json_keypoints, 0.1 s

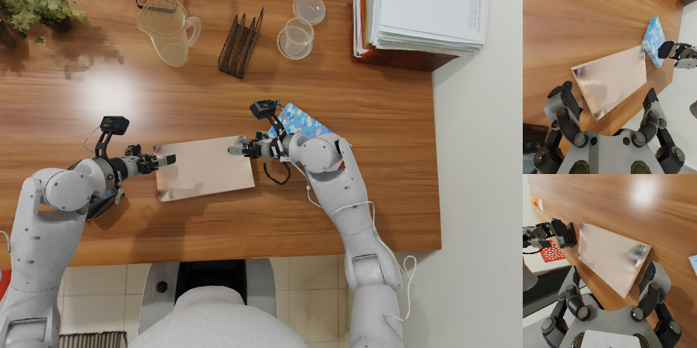R 455 -55 134, 16 71 -69, 38 -68 -62, 111. L 412 167 134, 40 -60 -69, -11 -78 62, 111. Camera 303 16 921, 9 -16 -98, 3 -99 16
{"right": {"points": [435.9, -140.1, 216.2, 430.0, -10.1, 174.5, 480.1, -99.6, 93.4]}, "left": {"points": [364.6, 239.4, 217.0, 405.2, 116.0, 174.3, 419.6, 218.1, 93.6]}}

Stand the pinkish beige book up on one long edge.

{"right": {"points": [436.8, -139.4, 200.6, 431.1, -9.6, 158.6, 480.9, -98.9, 77.9]}, "left": {"points": [367.3, 238.5, 201.3, 407.8, 115.5, 158.5, 422.1, 216.6, 78.3]}}
